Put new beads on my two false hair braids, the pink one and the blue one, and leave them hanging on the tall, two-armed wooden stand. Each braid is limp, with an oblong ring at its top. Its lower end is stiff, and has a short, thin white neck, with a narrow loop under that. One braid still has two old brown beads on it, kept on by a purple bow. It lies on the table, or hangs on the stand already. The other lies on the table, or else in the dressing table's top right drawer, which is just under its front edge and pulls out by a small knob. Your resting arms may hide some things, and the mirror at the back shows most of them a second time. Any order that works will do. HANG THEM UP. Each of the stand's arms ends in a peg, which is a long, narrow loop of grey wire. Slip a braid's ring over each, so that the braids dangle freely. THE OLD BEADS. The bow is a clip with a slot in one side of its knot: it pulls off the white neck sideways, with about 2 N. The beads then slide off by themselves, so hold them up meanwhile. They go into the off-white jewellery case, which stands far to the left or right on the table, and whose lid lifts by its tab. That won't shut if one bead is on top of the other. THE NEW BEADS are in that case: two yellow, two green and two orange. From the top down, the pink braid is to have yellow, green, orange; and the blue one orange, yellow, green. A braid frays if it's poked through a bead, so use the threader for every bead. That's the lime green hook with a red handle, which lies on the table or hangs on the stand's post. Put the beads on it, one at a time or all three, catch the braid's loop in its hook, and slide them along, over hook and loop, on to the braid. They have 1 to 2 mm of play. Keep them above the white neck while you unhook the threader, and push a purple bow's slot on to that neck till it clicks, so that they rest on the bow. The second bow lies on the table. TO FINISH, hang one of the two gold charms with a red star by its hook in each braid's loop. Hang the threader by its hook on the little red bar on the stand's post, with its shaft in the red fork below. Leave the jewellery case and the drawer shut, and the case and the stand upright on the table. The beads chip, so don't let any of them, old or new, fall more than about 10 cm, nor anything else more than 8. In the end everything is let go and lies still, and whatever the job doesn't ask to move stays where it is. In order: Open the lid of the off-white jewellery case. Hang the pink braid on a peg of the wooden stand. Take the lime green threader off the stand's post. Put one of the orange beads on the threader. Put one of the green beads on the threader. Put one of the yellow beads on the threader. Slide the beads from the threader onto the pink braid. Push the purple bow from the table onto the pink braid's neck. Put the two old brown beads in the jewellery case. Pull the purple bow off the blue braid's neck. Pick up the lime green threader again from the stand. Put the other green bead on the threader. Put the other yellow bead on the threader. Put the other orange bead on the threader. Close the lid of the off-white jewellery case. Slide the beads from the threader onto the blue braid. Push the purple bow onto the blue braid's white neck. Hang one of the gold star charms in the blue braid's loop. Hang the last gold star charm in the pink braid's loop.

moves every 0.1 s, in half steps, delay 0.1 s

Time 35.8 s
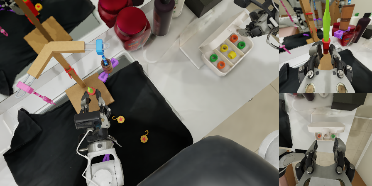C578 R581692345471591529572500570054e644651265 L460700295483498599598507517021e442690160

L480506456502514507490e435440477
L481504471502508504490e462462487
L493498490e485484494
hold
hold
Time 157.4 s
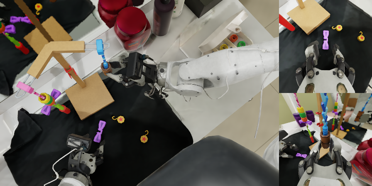C578 R472694312401508514514500599027e603649309 L460735261523561576597493476044e408636175

R501528496
R501530496
R500534497
R500528497
R500528497
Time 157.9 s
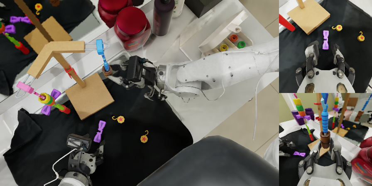C578 R472701312401509514514500599027e601651310 L460735261523561576597493476044e408636175

R500528497
R501528496
R501524496
R501520496
R499518494
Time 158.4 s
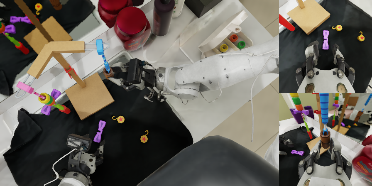C578 R472707312401509514514500599027e599654310 L460735261523561576597493476044e408636175

R499518494
R501518496
R501516496
R501514496
R499514494
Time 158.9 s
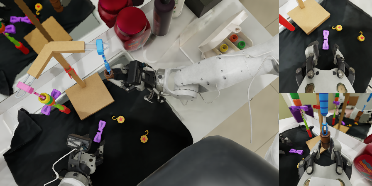C578 R472710312401509514514500599027e597656310 L460735261523561576597493476044e408636175

R499514494
R501512496
R501510496
R501508496
R499510494
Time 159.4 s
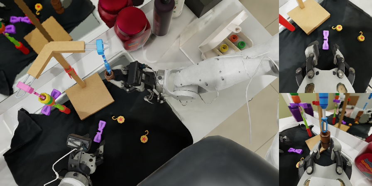C578 R472713312401509514514500599027e596657310 L460735261523561576597493476044e408636175

R500510497
R501510496
R501510496
R499510494
R499510494
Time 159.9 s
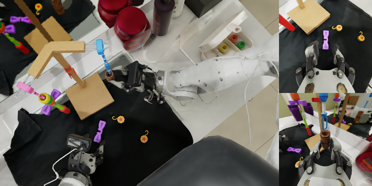C578 R472715312401509514514500599027e595658310 L460735261523561576597493476044e408636175

R501510496
R501508496
R501506496
R499502494
R498502496
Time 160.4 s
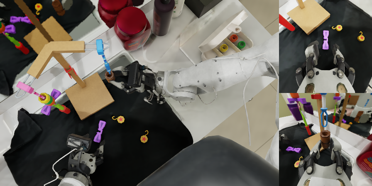C578 R472716312401509514514500599027e595658309 L460735261523561576597493476044e408636175

R498502496
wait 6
R518506509498502499490e511496498
R570522529500510497490e540486492
R642540557499522494490e577474480
R701550571499532492490e605462465
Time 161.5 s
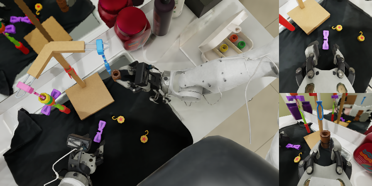C578 R481719315402509518518500598027e600657308 L460735261523561576597493476044e408636175

R740546565499540492490e618454450
R759532546498544493490e617448435
R753516520498544496490e607446425
R723500500498542496490e590450422
R677494486498536496490e567458433
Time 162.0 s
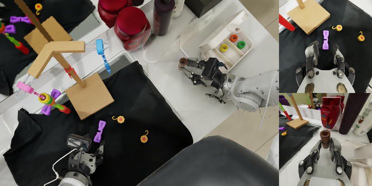C578 R541726326414513550550500586027e626646295 L460735261523561576597493476044e408636175

R609492486500524497490e538474458
R543498492498510499490e516490482
R507498500
R498494506
R499496504
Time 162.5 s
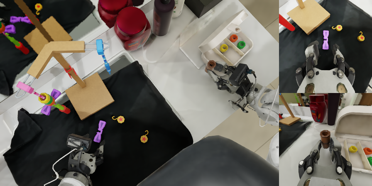C578 R560726324422515561561500579027e635640286 L460735261523561576597493476044e408636175

R500498503
R500498503
hold
R525498521498508499490e508492489
R574496554495526496490e524480468
R591494559496530495490e526478462
R551494532500516497490e514488478
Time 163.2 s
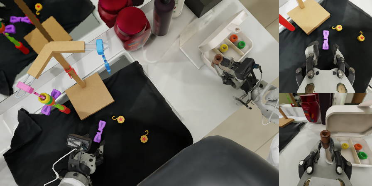C578 R569725331429517569570501572027e637639283 L460735261523561576597493476044e408636175

R511498508
hold
hold
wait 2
R502512501495500494490
R503526502488498489490
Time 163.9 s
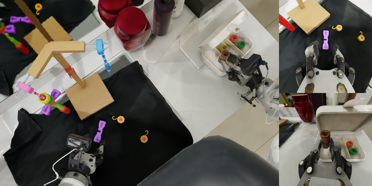C578 R573726333433519571573501569027e639637281 L460735261523561576597493476044e408636175

R500516503493498492490
R500516500488500486490
R501526498477500478490
R502510501485500487490
R500504500485500487490
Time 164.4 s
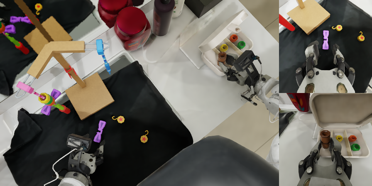C578 R573732333436537567572500569027e641634276 L460735261523561576597493476044e408636175

R501514496475500477490
R501510498475500474490
R503512500475500474490
R503510500478500479490
R504508498483500485490
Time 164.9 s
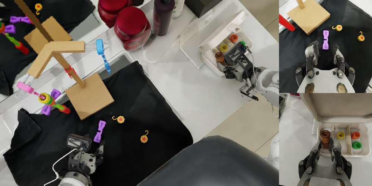C578 R573735333446562556572500569027e643630271 L460735261523561576597493476044e408636175

R504504498492500491514
R506502499498500496508
R506502499498500499506
R507502500
R507502500
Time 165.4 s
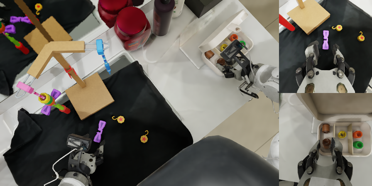C578 R573736333448568552572501570035e643629270 L460735261523561576597493476044e408636175

R507502500
R508492496
R510480493
R507472490
R503470490
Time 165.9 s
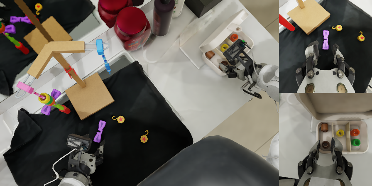C578 R575734332450569552573500569035e644627267 L460735261523561576597493476044e408636175

R503470490
R501470488
R501472488
R503474490
R503472490
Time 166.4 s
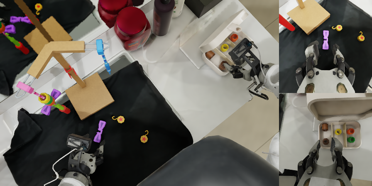C578 R578727330450569553573500569035e646623261 L460735261523561576597493476044e408636175

R498482493
R495492496
R494498498
R494498498
R494498498
R494498498
R495498496
R497498498
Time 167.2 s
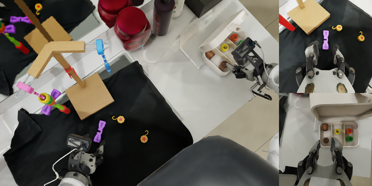C578 R578724329450569552572500569035e646621258 L460735261523561576597493476044e408637175

hold
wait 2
L492500507503500500500e500502500
L474500525513500499500e502510501
L450500545526498499500e502522501
L428500551532498496500e504532501
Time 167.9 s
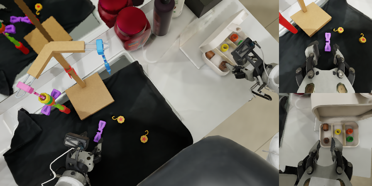C578 R578724329449569552572501569035e646621258 L457734264524555580597494475044e409638176

L413498548537498497500e505538496
L403496538537498497500e508540496
L406496520534498498500e508540496
L414494506528498499500e509536494
L432496497521498498500e506528495
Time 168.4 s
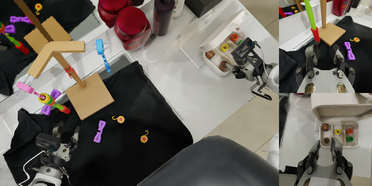C578 R578724329449569552572501569035e646621257 L436731274525525593597498474044e410647175

L455498497513498499500e505518496
L482502497e503508500
L496500499
hold
hold
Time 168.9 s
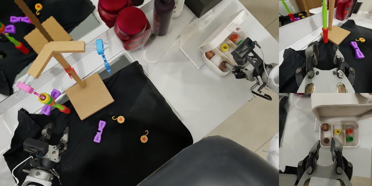C578 R578724329449569552572501569035e646621257 L429731273525518595597500475044e411650175

hold
L501500508
L503500517
L506500529
L506498536
L507498538
L508500536
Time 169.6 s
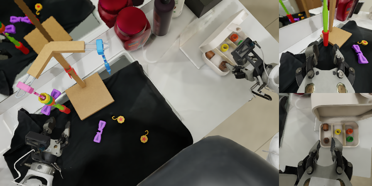C578 R578724329449569552572501569035e646621257 L430731279525518595597500475044e412651178

L508500536
L508500536
L507498530
L507498525
L502500514500500500460
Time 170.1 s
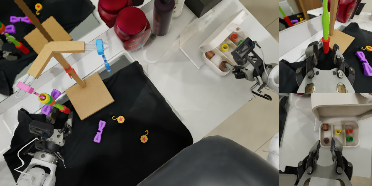C578 R578724329449569552572501569035e646621257 L432731287525518595597500475044e413653183

L501500506500500500460
L499500502500500500470
L499500502500500500479
L500500500500500500479
L500500500500500500479
L500496500
L500490500
L500486500
